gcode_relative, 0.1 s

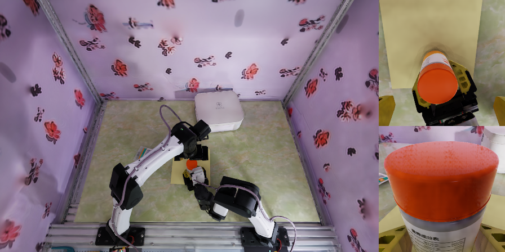R 285 1 42, 93 32 -17, 33 -94 1, 52. L 298 1 160, 13 -12 -98, -2 -99 12, 87. Camera -83 17 985, 55 0 -83, 0 -100 0

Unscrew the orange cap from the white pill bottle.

T1 G91 G1 X0.0 Y0.0 Z0.0 A0.0 B0.0 C0.0 S35.0
T2 G91 G1 X0.3 Y0.3 Z0.0 A0.1 B0.1 C-0.1 S86.0
